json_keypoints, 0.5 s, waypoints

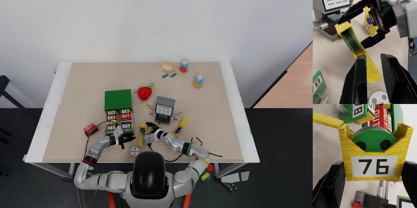R 321 37 95, 52 72 -46, 57 11 81, 62. L 253 108 136, 36 -89 -28, -88 -42 21, 17. Camera -108 -15 1107, 51 1 -86, 5 -100 2
{"right": {"points": [259.1, -49.3, 150.4, 298.0, 33.0, 62.2, 344.7, 41.6, 128.7]}, "left": {"points": [209.7, 214.6, 169.1, 237.0, 100.0, 139.8, 269.5, 115.6, 132.2]}}

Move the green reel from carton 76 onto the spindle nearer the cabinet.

{"right": {"points": [258.7, -46.9, 150.4, 313.1, 28.9, 65.5, 349.7, 38.9, 133.6]}, "left": {"points": [235.2, 197.2, 172.3, 266.4, 85.4, 132.6, 304.8, 113.8, 115.2]}}
